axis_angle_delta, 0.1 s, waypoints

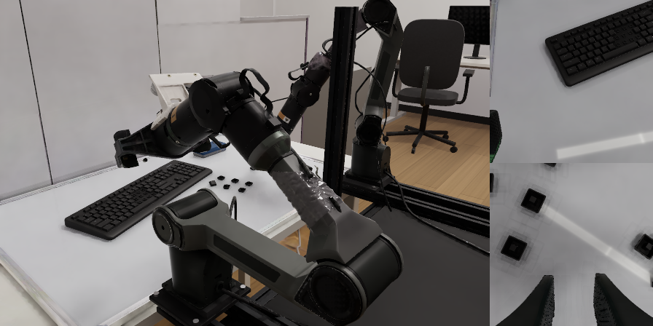R 245 -179 72, 43 21 -88, 55 -83 7, 24. L 103 291 253, 83 -10 -55, -15 -99 -5, 100. Camera -427 667 480, 61 -70 -36, -75 -66 0

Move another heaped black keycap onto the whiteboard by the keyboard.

right position: 0.0 -2.4 0.1; rotation: 0.39 -0.86 0.32 3.2; gripper: 2.4
left position: 0.0 0.0 0.0; rotation: -0.83 -0.08 -0.55 0.1
